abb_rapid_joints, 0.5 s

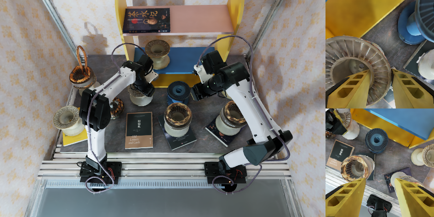R joints 26 82 97 -82 1 0, 272 -174 282, 35 16 -92, 43 -90 0, 56. L joints -25 115 100 -61 3 8, 387 87 119, 19 -15 -97, -59 -81 1, 37. Camera -177 -13 949, 48 1 -87, 0 -100 -1
T_ROB_R: MoveAbsJ [25.7,82.3,97.4,-81.9,1.1,0.2], vmax, fine, tool0;
T_ROB_R: g_MoveTo 56.0;
T_ROB_L: MoveAbsJ [-25.0,115.2,100.4,-60.8,3.0,7.7], vmax, fine, tool0;
T_ROB_L: g_MoveTo 37.0;

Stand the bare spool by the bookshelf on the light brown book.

T_ROB_R: g_MoveTo 56.2;
T_ROB_L: MoveAbsJ [-25.6,113.1,99.2,-61.1,2.8,7.7], vmax, fine, tool0;
T_ROB_L: g_MoveTo 0.0;
